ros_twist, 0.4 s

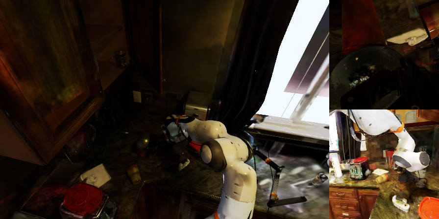R 664 98 131, 24 85 -47, -92 36 18, 8. Camera -63 316 1062, 70 -35 -62, -45 -89 0

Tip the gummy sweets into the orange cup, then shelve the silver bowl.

twist: {linear: {x: 0.001, y: 0.001, z: 0.003}, angular: {x: 0.00, y: 0.00, z: 0.00}}
gripper: {position: 0.000}
